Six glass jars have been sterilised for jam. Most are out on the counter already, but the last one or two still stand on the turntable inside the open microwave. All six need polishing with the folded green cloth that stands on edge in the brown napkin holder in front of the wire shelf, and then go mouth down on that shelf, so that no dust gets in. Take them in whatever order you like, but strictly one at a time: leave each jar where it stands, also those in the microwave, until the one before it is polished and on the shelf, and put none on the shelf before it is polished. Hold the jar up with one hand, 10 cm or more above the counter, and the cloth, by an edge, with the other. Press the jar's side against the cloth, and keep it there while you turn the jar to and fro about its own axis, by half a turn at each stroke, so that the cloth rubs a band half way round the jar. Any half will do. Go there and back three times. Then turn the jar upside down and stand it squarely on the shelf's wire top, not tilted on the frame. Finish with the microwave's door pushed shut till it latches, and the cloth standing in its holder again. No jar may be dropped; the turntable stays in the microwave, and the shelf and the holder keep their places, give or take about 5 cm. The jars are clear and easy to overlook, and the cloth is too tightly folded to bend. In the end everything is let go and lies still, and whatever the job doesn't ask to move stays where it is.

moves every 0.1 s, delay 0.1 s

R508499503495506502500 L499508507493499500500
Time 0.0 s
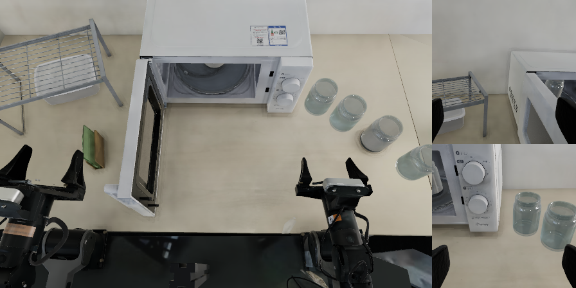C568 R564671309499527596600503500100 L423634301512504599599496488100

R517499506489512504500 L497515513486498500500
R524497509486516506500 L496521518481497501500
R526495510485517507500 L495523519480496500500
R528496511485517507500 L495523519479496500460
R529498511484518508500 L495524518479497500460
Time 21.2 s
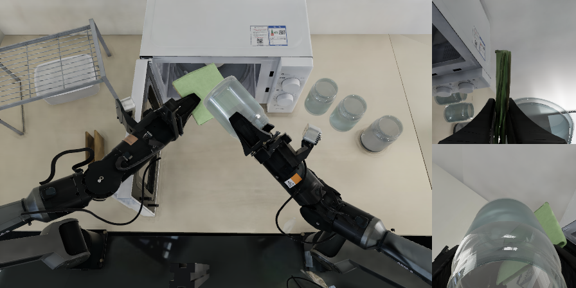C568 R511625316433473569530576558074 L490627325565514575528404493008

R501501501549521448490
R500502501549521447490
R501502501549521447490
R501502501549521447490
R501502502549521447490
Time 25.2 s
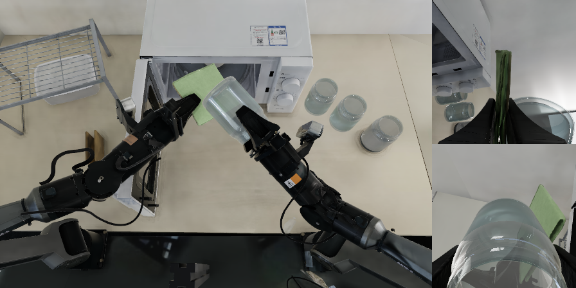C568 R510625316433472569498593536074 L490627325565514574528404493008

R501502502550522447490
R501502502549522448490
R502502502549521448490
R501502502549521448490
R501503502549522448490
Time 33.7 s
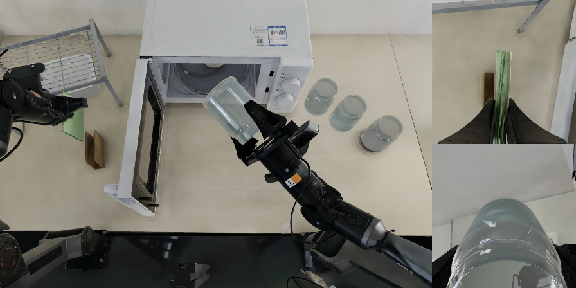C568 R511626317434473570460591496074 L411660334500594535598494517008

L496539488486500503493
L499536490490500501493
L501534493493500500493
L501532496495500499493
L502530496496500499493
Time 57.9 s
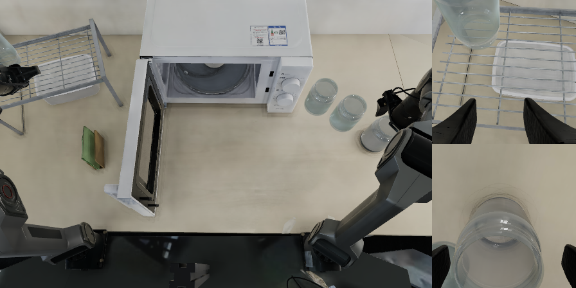C568 R621696338503600500524499403099 L373661361472577558592504538040

R498512503 L525515481492503496500
R497511503 L524515480492503496500
R498511503501499502500 L528516478491504496500
R498512503501499503500 L533520474489505495500
R498510503 L525515480492504497500
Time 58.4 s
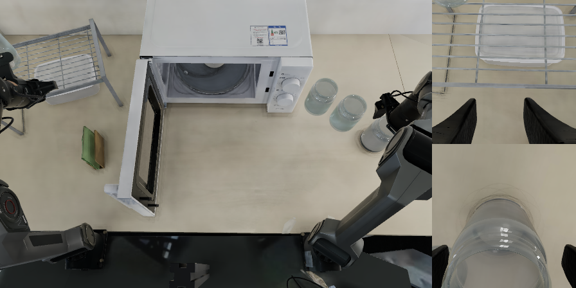C568 R621700338501600500524499403099 L384667352479585549595504532040

R498506503 L524515479492504497500
R498504503 L527516476491504496500
R498503503 L532519472489505495500
R498503503 L524515478491503496500
R498502502501500501492 L525515477491503496500
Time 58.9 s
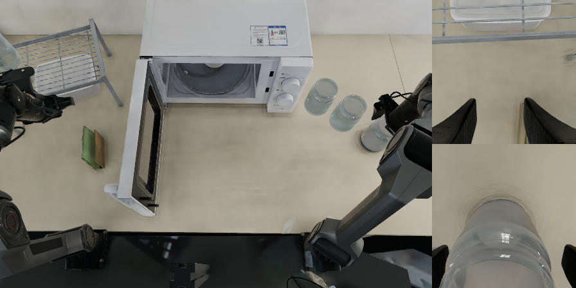C568 R620702339500600500525500403099 L394673343486591539597504526040

R499501501501500500492 L526515476491504496500
R499501500500500500495 L527516475491504496500
L524514477492504496500
R500499500500500500460 L520512481493503496500
R500499500500500500460 L517510483494502497500
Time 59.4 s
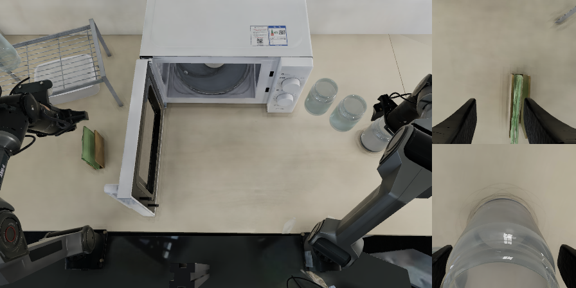C568 R620703339499600501525501403084 L402678335491595529598503520040

R500499500500500500460 L516508485495502497500
R500500500500500500460 L514507487495501497500
R500500500500500500460 L512506488496501497500
R500499500500500500460 L511506489496501497500
L511506490497501498500
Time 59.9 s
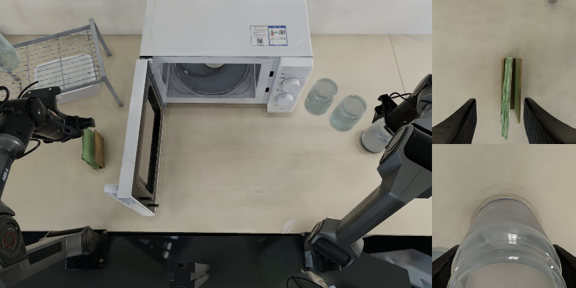C568 R620703339499600501525501403075 L406680331494597524598502518040

L511506490497501498500
L511505490497501498500
L508504492497501498500
L506503494
L505502495
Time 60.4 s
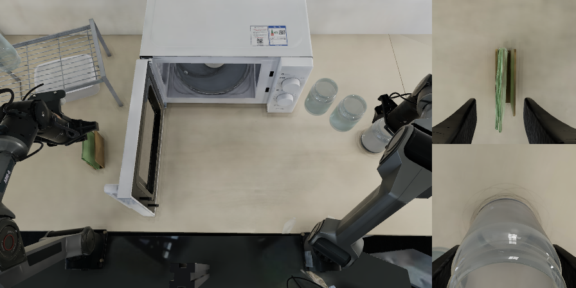C568 R620703339499600501525501403075 L408681329495598522599501516040

L504502495
L504502495
L504502496
L504502496
L503501497
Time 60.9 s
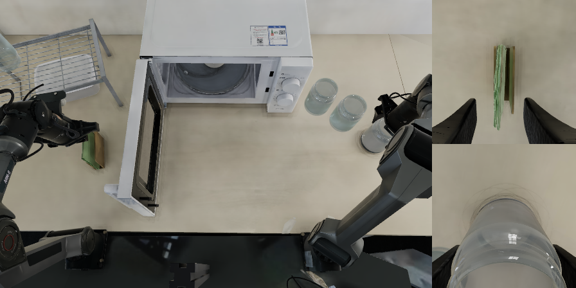C568 R620703339499600501525501403075 L409682328496598521599500517040

L502500499
L501500500
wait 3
R500488500 L500511505
R500476500 L500523510
R500465499501501500490 L500529511
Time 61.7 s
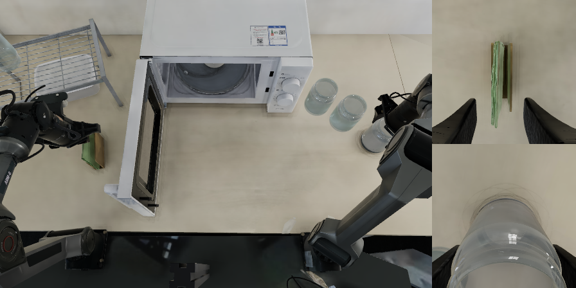C568 R620702339499600501525501403075 L410683328497598520599500516040

R499458497503501499490 L500530511
R497455492507502499490 L500526508
R494454488510503499490 L499522506
R494465489509503499490 L499516504
R489468488509503500490 L499513504
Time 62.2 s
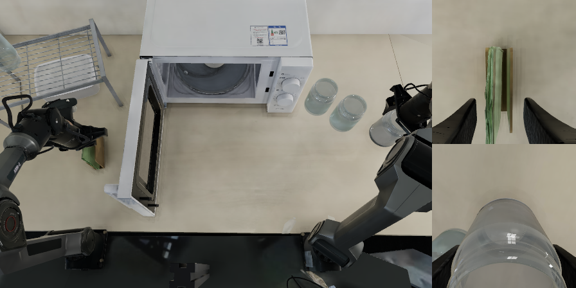C568 R619686337501600508522508403075 L410693330497598520599500515040

R483468488510502500490 L499512504
R482469489510502500490 L499511503
R477468491511502501490 L499509503500499500494
R473469493511502501490 L499506503500499500494
R473472495511502502490 L499504503
